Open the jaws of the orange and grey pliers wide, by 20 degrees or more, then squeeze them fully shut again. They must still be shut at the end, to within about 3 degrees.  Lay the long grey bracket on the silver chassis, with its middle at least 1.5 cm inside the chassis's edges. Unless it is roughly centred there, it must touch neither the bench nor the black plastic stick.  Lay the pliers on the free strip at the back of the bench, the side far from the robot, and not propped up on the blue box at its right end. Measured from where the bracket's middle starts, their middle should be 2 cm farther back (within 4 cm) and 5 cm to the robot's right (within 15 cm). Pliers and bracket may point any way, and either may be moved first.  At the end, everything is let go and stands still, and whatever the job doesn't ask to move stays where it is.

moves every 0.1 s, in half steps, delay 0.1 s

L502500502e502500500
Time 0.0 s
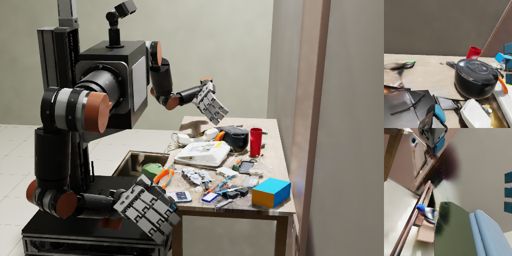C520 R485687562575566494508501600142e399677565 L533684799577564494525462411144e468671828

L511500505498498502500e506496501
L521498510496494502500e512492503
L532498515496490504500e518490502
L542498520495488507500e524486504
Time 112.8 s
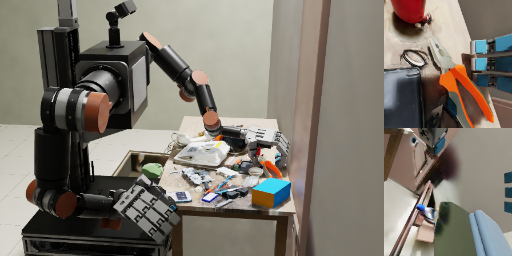C520 R485687561575566494507501600141e398677565 L584710709509598515597488522048e505631768

L498498500500500500510
L498498500500500500505
L496488498
L498478500
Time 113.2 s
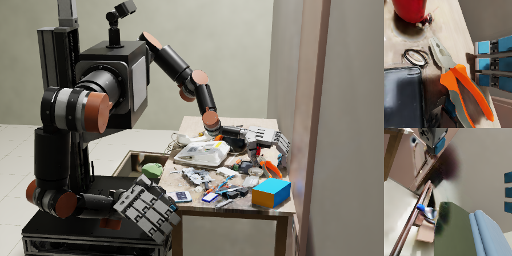C520 R485687561575566494507501600141e398677565 L583710708509598515597488521059e506630769

L500464500
L500456500
L492442505500500500508
L485432509500500500508
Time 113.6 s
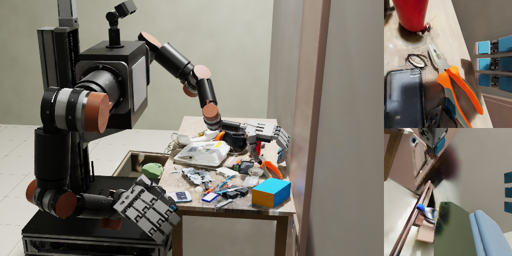C520 R485687561575566494507501600141e398677565 L582702708509598515597488521061e509623772

L463424511496504500514
L443422511492508503511e527454574
L467456509496504502506e517484555
L494488503
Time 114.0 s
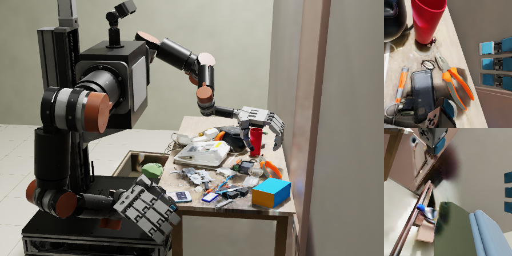C520 R485687561575566494507501600141e398677565 L574687710508599512598490518074e514613782

hold
hold
hold
hold
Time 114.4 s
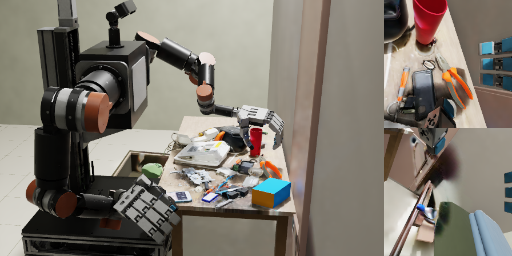C520 R485687561575566494507501600141e398677565 L574687710508599512598490519075e514612783

hold
hold
hold
hold
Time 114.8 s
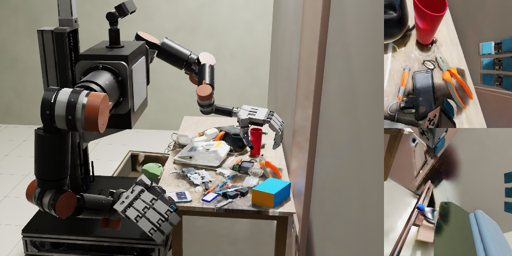C520 R485687561575566494507501600141e398677565 L574687710508599512598490519075e514612783

hold
hold
hold
hold
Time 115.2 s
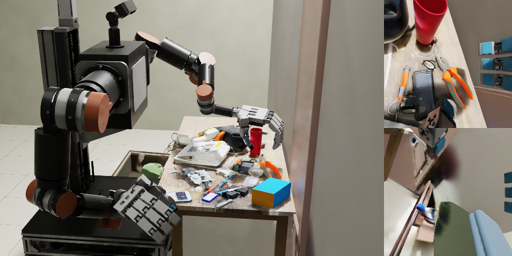C520 R485687561575566494507501600141e398677565 L574687710508599512598490519075e514612783

done
